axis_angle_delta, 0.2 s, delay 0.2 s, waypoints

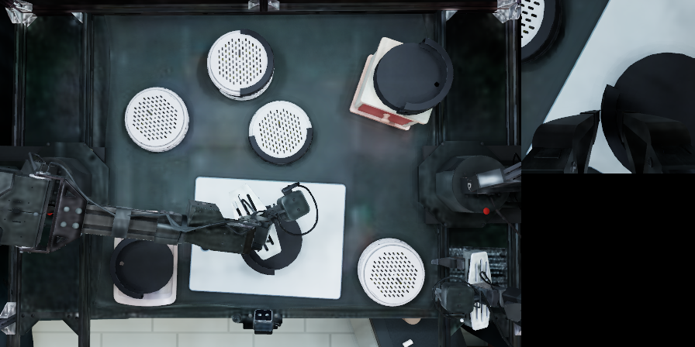R -206 -391 58, 0 41 -91, -100 1 1, 50. L -64 11 68, 11 -15 -98, -89 -46 -3, 16. Camera 2 -5 867, 3 1 -100, 0 -100 -1

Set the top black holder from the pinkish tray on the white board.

right rotation: 0.73 -0.47 0.49 0.8; gripper: 5.0
left position: 0.4 -3.2 -0.8; rotation: -0.83 0.16 -0.54 2.9; gripper: 0.0
